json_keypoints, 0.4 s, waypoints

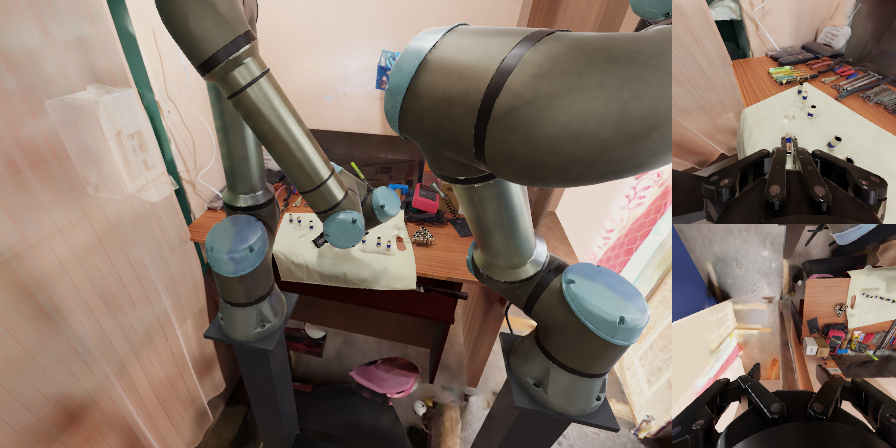R 374 -376 432, 46 0 -89, 2 100 1, 88. L 294 242 24, 34 63 -70, 90 -45 3, 10. Camera -434 2 600, 80 20 -56, 24 -97 -1
{"right": {"points": [318.5, -376.2, 538.3, 372.7, -429.8, 431.1, 374.9, -322.2, 432.5]}, "left": {"points": [254.0, 165.8, 108.3, 307.8, 234.9, 24.9, 280.7, 248.4, 24.0]}}

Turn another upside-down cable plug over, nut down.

{"left": {"points": [299.7, 216.4, 149.8, 329.6, 245.4, 36.8, 310.5, 252.3, 35.3]}}
